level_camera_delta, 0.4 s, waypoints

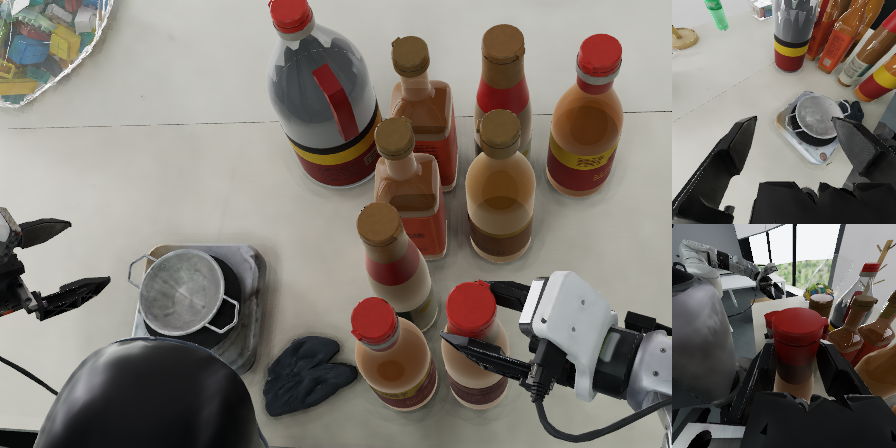R -16 599 174, -90 19 40, 42 3 91, 36. L -395 672 283, 66 56 50, 64 -7 -76, 81. Camera 840, -18 90 39, 98 19 0

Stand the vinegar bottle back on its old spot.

R496520497503500500464 L500500500500500500501
